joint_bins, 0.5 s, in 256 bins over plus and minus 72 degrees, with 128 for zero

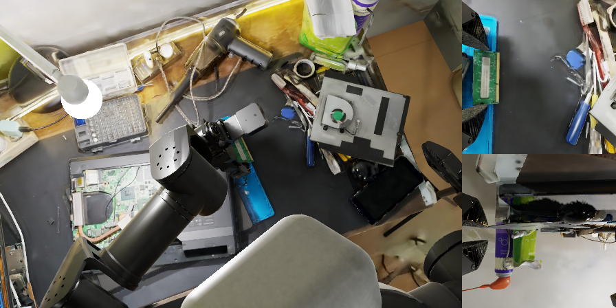R joints 28 -27 -29 -52 104 -45 -74, 207 -467 45, 96 29 -2, 2 1 100, 16. L joints -37 10 -66 -89 -16 62 -54, 372 -98 14, 0 -39 -92, -100 -2 1, 68. Camera 159 16 1155, 18 -8 -98, -40 -91 0

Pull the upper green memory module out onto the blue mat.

128 128 128 128 128 128 128 44 128 128 128 128 128 128 128 229
